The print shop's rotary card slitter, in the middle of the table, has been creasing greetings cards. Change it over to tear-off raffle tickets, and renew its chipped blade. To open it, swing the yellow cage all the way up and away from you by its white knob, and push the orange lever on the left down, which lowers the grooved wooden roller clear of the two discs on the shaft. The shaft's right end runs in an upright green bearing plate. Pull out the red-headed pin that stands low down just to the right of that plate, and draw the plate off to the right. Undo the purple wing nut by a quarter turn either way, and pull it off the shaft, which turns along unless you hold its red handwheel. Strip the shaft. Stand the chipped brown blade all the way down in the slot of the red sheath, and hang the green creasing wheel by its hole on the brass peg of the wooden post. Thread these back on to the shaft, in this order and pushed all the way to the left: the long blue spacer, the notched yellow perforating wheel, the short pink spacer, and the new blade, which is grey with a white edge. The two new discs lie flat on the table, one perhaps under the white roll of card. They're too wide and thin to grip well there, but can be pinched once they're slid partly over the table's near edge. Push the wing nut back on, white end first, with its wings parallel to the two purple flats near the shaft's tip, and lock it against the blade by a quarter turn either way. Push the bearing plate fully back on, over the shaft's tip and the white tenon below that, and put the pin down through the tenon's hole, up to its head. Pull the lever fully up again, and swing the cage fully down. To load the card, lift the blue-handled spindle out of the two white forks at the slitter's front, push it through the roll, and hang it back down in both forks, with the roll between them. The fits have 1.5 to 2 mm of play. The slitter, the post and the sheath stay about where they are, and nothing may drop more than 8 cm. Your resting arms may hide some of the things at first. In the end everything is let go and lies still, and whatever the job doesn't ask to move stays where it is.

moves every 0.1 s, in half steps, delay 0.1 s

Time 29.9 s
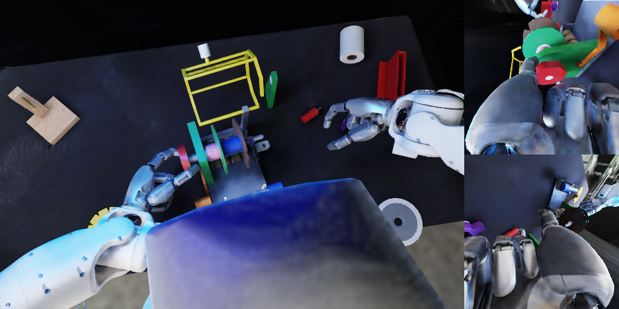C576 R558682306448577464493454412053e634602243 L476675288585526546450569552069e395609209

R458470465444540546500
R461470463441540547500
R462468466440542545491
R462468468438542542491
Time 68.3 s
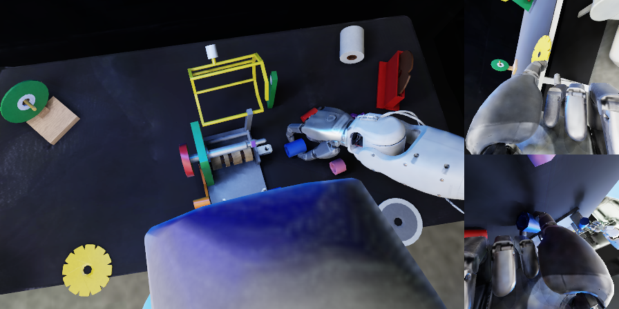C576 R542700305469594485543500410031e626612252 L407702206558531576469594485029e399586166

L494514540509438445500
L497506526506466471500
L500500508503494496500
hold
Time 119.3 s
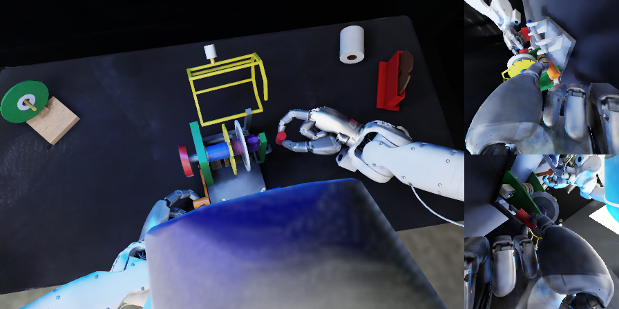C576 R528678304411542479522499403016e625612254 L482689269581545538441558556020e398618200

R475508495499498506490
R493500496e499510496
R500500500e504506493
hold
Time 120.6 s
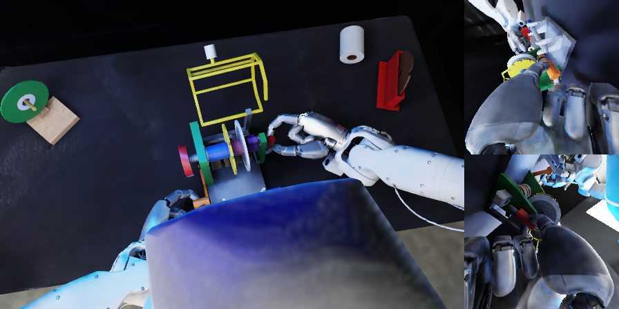C576 R523680303410537477523497403016e621617255 L482689269581545538441558556020e398618200

R498514500
R500516500e496520491
R498518500e497524487
R500522498
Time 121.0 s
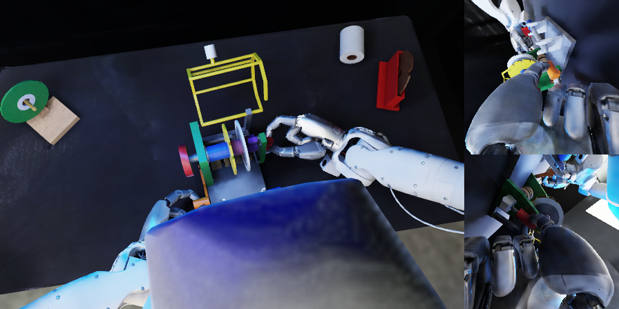C576 R523684303409536477523496403016e620620255 L482689269581545538441558556020e398618200

R498522498
R498512500
hold
hold
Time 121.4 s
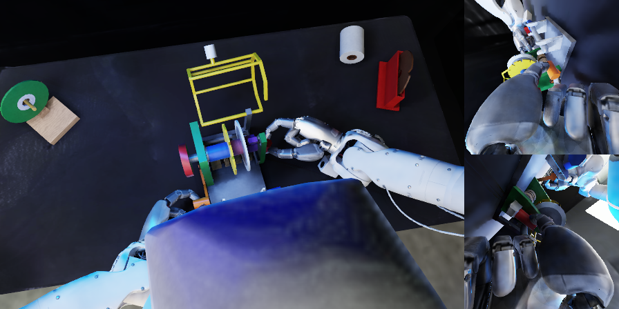C576 R523686303409535477524497403016e618623255 L482689269581545538441558556020e398618199

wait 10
R502504500500502498520 L497488504501500496490
R502504500500502498520 L497476505504500491490
R500504500498500500514 L497470505507500487490
L497470505509500487490
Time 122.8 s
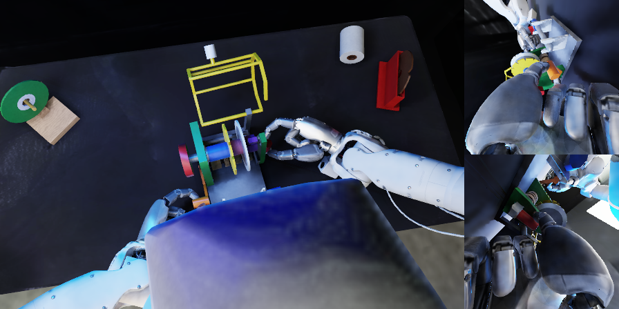C576 R523687303410536477523496403029e618623254 L482686269583540538445561557020e397617199

Re503510486 L496474507508500489490
Re503512484 L496478507506500491490
R537482510494504499500 L497480505504500493490
R571460523488508500500 L497482505503500495490
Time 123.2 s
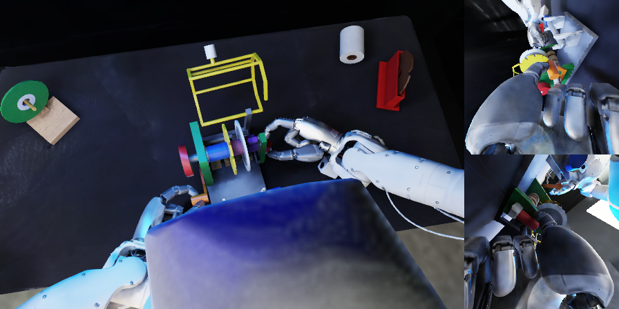C576 R524686303409535477523495403031e620623252 L482681270586531540450563560020e396615197

R575436534461526500500 L497490504
R564416538437540499500 L498496502
R571410541439544500500
R575408542447546501500 Le502506490
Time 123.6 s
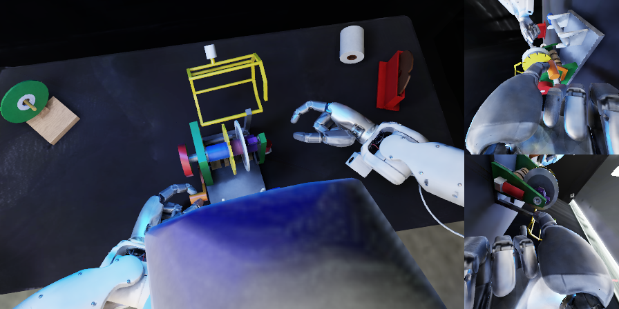C576 R539671311405528488500461408031e631610244 L481680271587530540451563560019e396614197

R583416545458546497500 Le502506490
R586422548467546493500
R592440560475548485500
R594454568480546478500
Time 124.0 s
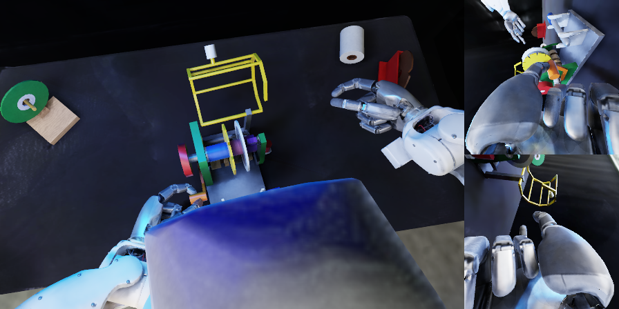C576 R557655322406531515468434432031e638597234 L481680271587530540451563560019e396614196

R586484579486546471510
R580512586487548465510
R560540586485544462517
R543562588486540460513
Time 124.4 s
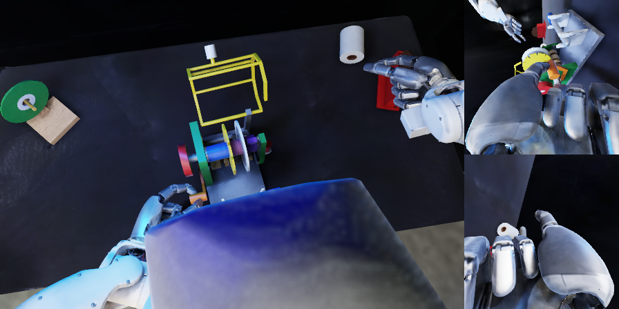C576 R577656339428555542431439462043e637595238 L481680271587530540451563560019e396614196

R526572583487536465518
R537582599486542458514e392438660
R528574593488536461516e378456647
R505556577492526470511e382488609
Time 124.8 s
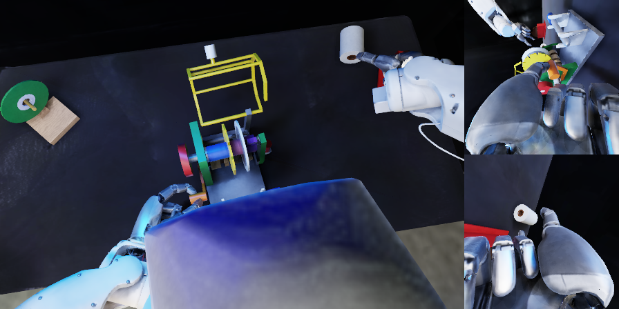C576 R584674354456575550412454491066e622592261 L481680271587530540451563560019e396614196

R485560554489518482511
R483568545489518485508
R479542522493508493500
R478518500
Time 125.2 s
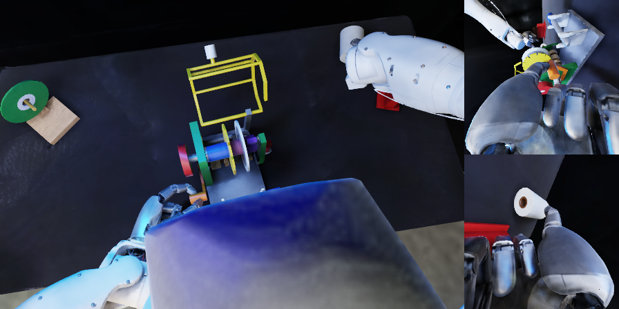C576 R587685366478583551405470509080e600592278 L481680271587530540451563560019e396614196

R484510497
R482508496
R482508496
R482510498
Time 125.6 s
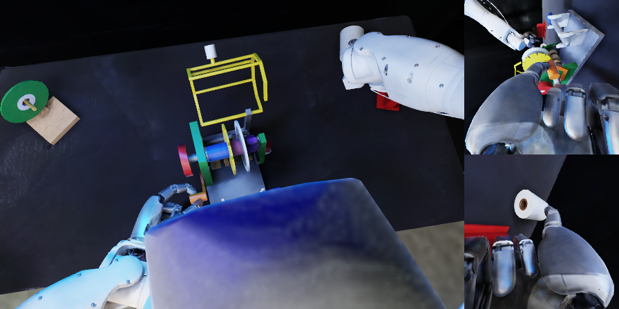C576 R586685366479584550405470510080e598592279 L481680271587530540451563560019e396614196

R488508498
R494504499
R496502499
hold
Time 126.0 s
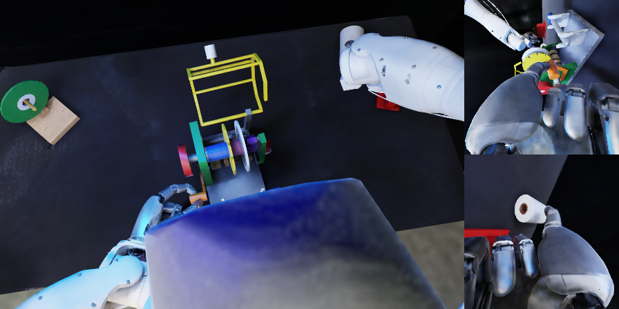C576 R584686366477584550405469509080e598593279 L481680271587530540451563560019e396614196

hold
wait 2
R494520511 L500498500502500498525
R489540524 L500498500502500498525
R483544523 L502498500502500500515
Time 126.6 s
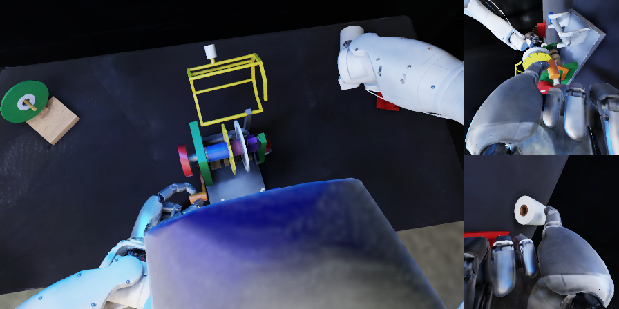C576 R584689368477584550405469509080e596596280 L481679271587529541451563560030e396614196

R486538520e449530512
R489526514e457516510
R489514512
R497508504500500500460 L467482499507504506506
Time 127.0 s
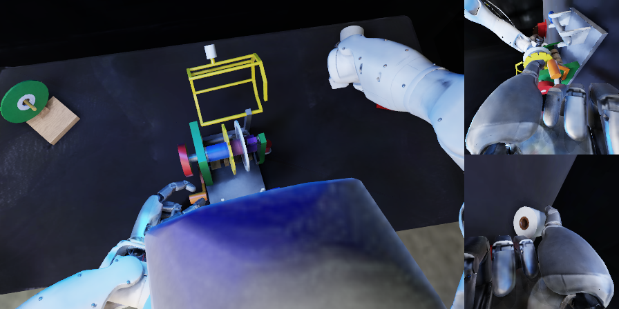C576 R581696372477584550405469509080e587602282 L481679271587529541450562561038e396613195

R498502500500500502460 L437462497516508511506
R500500500500500502460e485488505 L440444535537518528500
R500500500500500500460e480486506 L453432570555526542500
R498500502500500498460 L457426579557528542500
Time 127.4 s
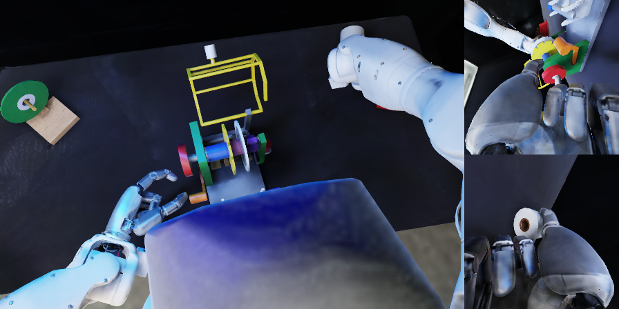C576 R581697372477584550406468509060e585602282 L471669276586534538450539577043e393604194

L457424579557528542500
L458424577554528544500
L458422575552528543500
Re480486506 L458420575554526546500
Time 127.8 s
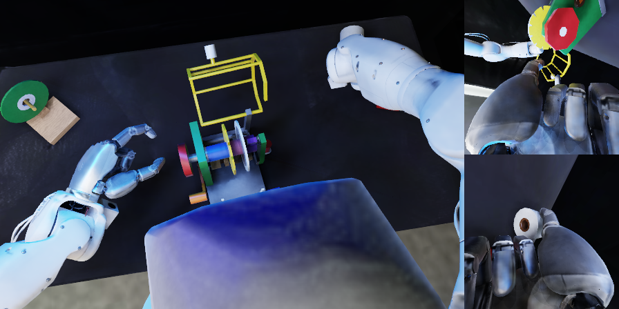C576 R581697372477584550406469509060e584602283 L461653293581546537465487593043e392600196

Re478486506 L462420574554526546500
L471420574555528548500
L477424573555530552500
L498436569550532553500
